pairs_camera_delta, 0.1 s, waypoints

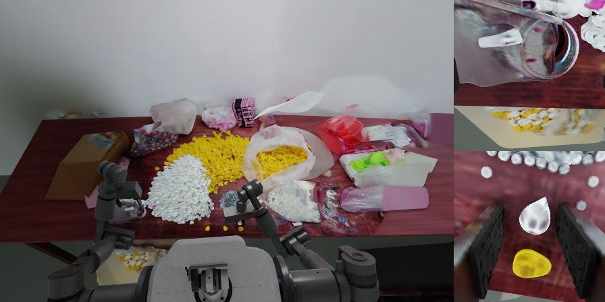R 67 380 1276, 0 61 79, 98 -17 13, 33. L -486 266 1215, 2 63 78, 100 -5 2, 94. Camera 1252, -1 -62 -79

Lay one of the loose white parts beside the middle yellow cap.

R: position x=+3 y=-11 z=-15 rotation rx=-0.1 ry=+0.7 rz=-0.1 grip=-1 | L: position x=+18 y=+3 z=+1 rotation rx=+0.0 ry=+0.0 rz=+0.0
